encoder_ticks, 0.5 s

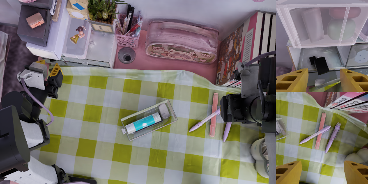R joints 2 81 85 -81 -2 -10, 272 -212 220, 22 5 -97, 21 -98 0, 52. L joints 30 106 14 77 36 7, 350 324 72, 97 -10 -20, -10 -99 1, 39. Camera 106 16 955, 22 3 -97, 14 -99 0
2074,2969,3017,1122,2025,1938,52,2394,3248,2212,2926,2454,2128,39

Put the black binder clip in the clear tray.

2029,2948,3039,1131,2028,1975,53,2360,3298,2256,2938,2410,2116,40
